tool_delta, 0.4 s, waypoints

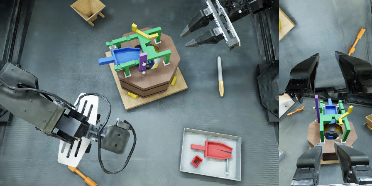R 119 541 334, -86 41 -29, -32 0 95, 23. L -126 599 103, 12 99 4, -26 7 -96, 34. Camera 722, 0 94 33, 100 0 0

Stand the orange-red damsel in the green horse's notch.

R499499500500500500501 L517613560493476541501
